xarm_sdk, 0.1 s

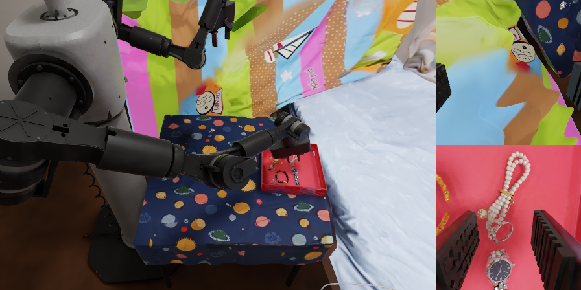R 710 -39 41, 37 20 -91, 93 -14 35, 35. L 457 395 359, 0 2 -100, -69 -72 -2, 80. Camera 323 -766 866, 7 71 -70, 99 -10 0
right.set_servo_cartesian([709.6, -38.8, 41.3, 158.9, -13.5, 86.7])
right.set_gripper_position(369)
left.set_servo_cartesian([457.0, 395.1, 359.4, -179.1, 0.5, -43.7])
left.set_gripper_position(850)

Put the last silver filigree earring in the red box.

right.set_servo_cartesian([709.2, -38.6, 49.1, 158.8, -13.5, 86.7])
right.set_gripper_position(359)
left.set_servo_cartesian([456.9, 395.1, 359.2, -179.1, 0.5, -43.7])
